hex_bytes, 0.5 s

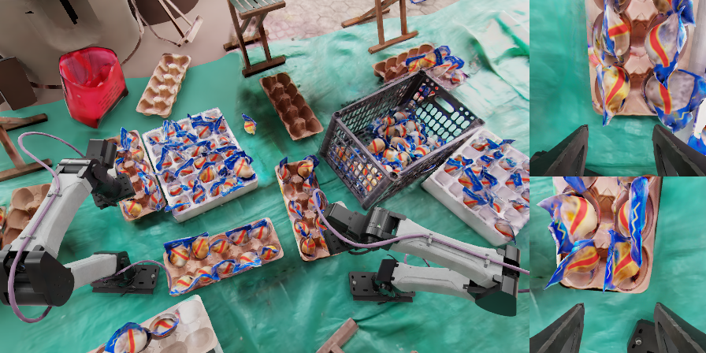R 230 820 232, -9 97 21, 95 2 31, 55. L -422 817 359, -8 98 17, 88 -1 47, 50. Camera 966, 2 88 47, 100 -2 0

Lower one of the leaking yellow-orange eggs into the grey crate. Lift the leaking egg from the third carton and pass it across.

7EF7FD80C8027FD7F76647FC8028067FF7EF7FD725
